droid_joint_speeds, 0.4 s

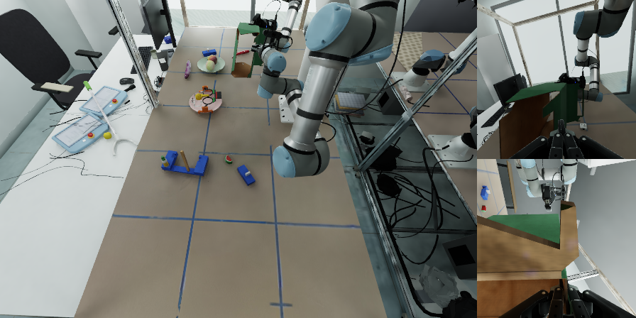R joints 18 -98 106 50 65 -83, 347 -311 400, 54 77 33, -13 -30 94, 4. L joints -25 -110 -123 -157 -101 -3, 299 15 436, 16 -95 -25, -97 -12 -19, 0. Camera 388 1115 996, 1 -56 -83, -100 -3 1

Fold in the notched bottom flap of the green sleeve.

[0.00, 0.00, 0.00, 0.00, 0.00, 0.00, 1.00, 0.08, -0.11, 0.00, 0.13, 0.13, 0.04, 1.00]
